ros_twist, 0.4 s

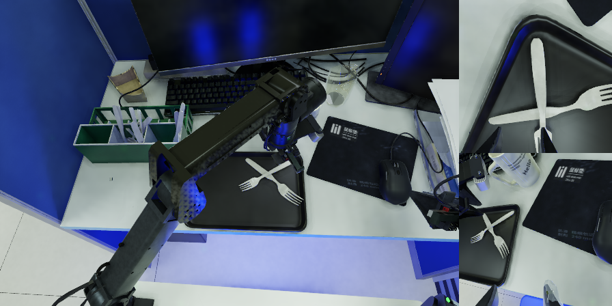R 209 -278 204, 65 47 -59, 17 -86 -49, 30. L 359 -29 82, 7 3 -100, -88 -47 -8, 27. Camera -2 3 723, 49 11 -87, 7 -99 -9

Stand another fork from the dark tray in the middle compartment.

right_twist: {linear: {x: 0.000, y: 0.000, z: 0.000}, angular: {x: 0.00, y: 0.00, z: 0.00}}
right_gripper: {position: 0.030}
left_twist: {linear: {x: 0.001, y: -0.018, z: -0.025}, angular: {x: -0.05, y: 0.07, z: 0.13}}
left_gripper: {position: 0.028}
